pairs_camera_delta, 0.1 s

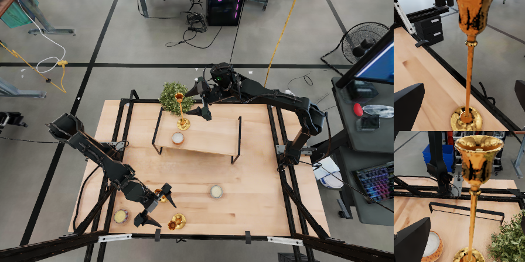R -37 -111 708, -91 24 34, -9 -91 41, 79. L -117 331 677, 70 70 14, -64 70 -32, 80. Camera 928, 0 -42 -91

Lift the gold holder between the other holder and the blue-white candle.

R: position x=+0 y=+0 z=+0 grip=+1 | L: grip=-1
